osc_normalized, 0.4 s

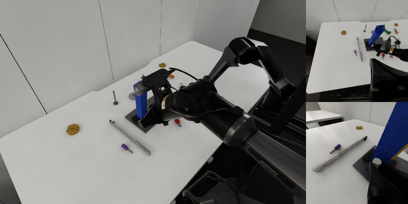R 371 118 48, 61 63 -47, 73 -69 2, 15. L 222 257 292, 65 -9 -76, -11 -99 3, 0. Camera -30 517 686, 50 -52 -69, -72 -69 0

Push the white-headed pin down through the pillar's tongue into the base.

[-0.001, -0.002, -0.015, 0.000, 0.000, 0.000, 1.00, 0.000, 0.000, 0.000, 0.000, 0.000, 0.000, 1.00]
